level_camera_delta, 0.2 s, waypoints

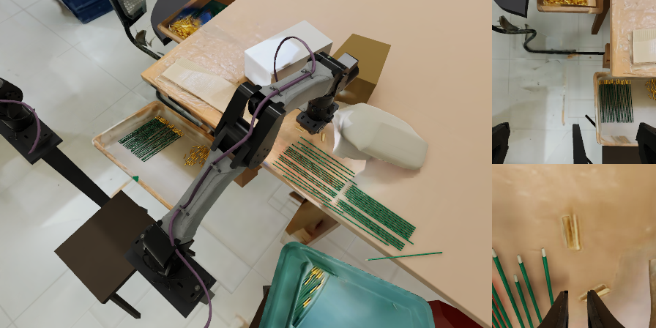R 189 746 493, 7 100 6, 67 -9 74, 13. L -490 468 758, 32 88 36, 77 -2 -63, 90. Camera 785, 0 89 46, 100 0 0

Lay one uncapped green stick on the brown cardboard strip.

R489504495495496504499
